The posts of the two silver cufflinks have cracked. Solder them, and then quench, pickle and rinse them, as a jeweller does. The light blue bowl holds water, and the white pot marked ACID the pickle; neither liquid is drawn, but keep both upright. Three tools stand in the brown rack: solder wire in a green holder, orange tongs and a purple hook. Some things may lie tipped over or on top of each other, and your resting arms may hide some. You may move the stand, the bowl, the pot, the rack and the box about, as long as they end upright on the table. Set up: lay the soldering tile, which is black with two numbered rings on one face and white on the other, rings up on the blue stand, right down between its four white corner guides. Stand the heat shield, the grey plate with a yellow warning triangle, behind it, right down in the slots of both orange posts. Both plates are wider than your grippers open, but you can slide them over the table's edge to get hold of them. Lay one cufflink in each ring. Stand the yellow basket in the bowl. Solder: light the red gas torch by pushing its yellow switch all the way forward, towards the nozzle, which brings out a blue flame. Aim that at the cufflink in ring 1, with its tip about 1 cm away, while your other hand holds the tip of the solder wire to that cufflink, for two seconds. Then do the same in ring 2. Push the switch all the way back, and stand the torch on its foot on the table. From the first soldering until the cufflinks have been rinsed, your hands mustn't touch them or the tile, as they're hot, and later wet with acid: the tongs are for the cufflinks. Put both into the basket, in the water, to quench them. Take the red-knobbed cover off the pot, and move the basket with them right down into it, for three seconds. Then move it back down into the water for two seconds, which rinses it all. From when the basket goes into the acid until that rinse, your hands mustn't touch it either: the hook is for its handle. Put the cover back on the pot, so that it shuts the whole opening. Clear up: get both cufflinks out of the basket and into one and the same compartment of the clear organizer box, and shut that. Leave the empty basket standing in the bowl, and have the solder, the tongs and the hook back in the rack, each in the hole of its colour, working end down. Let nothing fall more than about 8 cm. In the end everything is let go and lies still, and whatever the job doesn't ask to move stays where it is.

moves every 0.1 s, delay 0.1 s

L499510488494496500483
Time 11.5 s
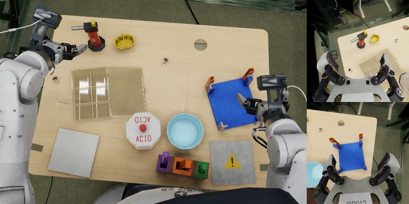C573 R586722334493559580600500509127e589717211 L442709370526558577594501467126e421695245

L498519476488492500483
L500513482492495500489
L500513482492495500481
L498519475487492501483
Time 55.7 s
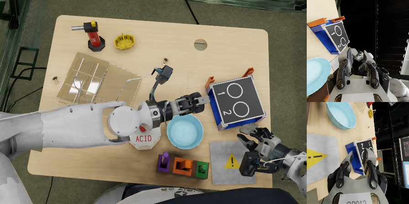C573 R572732305430542557514430570028e637681196 L546706321592519534525404488031e418662280

R497499499483499503500
R497499498483498504500
R498500499484498504500
R499501499483499503500e512489524
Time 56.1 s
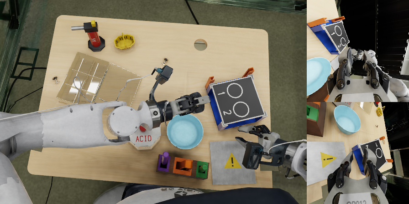C573 R570732303426551543516451586028e639681202 L546706321592519534525404488031e418662280

R499500499483499504500e514484527
R499504497483498503500
R499506498482499503500
R498510499482499504500e502502524
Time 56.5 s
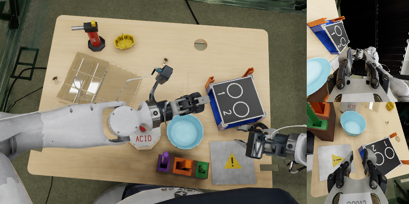C573 R569733301422556527517477596028e643678211 L546706321592519534525404488031e418662280

R498514500484499504500e501502524
R501512500490499501500
R500510501494500501500
R499510500494500501500
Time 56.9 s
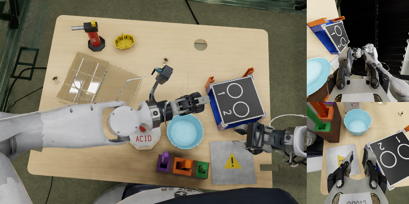C573 R568737300419557515516497599028e643679218 L546706321592519534525404488031e418662280

R500511499494500501500
R501509500496500501500
R500508500496500501500
R500507500496500500500
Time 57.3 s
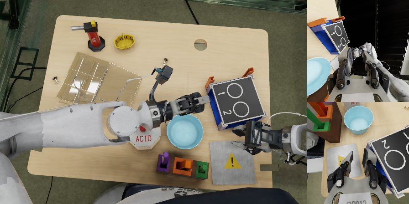C573 R568741300418556511516504599028e643679222 L546706321592519534525404488031e418662280

R501507500497500500500
R501507500497500501500
R501505500e502494509
R501502501
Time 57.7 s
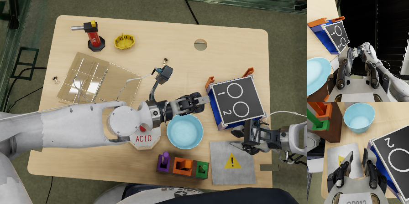C573 R567744300417555509516509598028e643678225 L546706321592519534525404488031e418662280

hold
hold
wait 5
R501507500
R501512500
